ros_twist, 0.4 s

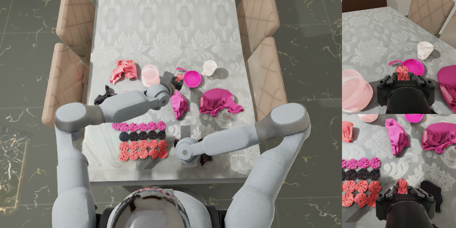R 341 -89 70, 35 0 -94, 0 -100 0, 25. L 670 -81 90, 64 -35 -69, -46 -89 2, 31. Camera 56 -40 1236, 34 1 -94, -2 -100 -1

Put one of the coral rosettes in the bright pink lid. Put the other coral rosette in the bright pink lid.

right_twist: {linear: {x: 0.001, y: 0.000, z: 0.000}, angular: {x: 0.00, y: 0.00, z: 0.00}}
right_gripper: {position: 0.019}
left_twist: {linear: {x: 0.060, y: -0.096, z: -0.025}, angular: {x: -0.04, y: -0.12, z: -0.31}}
left_gripper: {position: 0.024}
